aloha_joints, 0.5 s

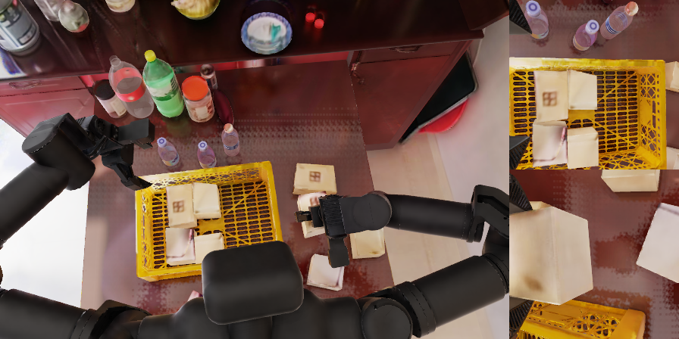R joints 80 -106 -59 -141 47 -17 65, 309 -208 184, 32 3 -95, -9 100 0, 85. L joints 60 113 67 -114 39 39 -67, 433 238 332, 0 -34 -94, -100 0 0, 103. Camera 17 -20 1313, 37 -2 -93, -9 -100 -2
[1.041, 1.965, 1.164, -1.990, 0.675, 0.686, -1.164, 1.00, 1.404, -1.844, -1.030, -2.463, 0.823, -0.305, 1.132, 0.83]

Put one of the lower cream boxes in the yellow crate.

[1.041, 1.965, 1.164, -1.990, 0.675, 0.686, -1.164, 1.00, 1.411, -2.171, -1.128, -2.388, 0.653, -0.089, 1.242, 0.76]
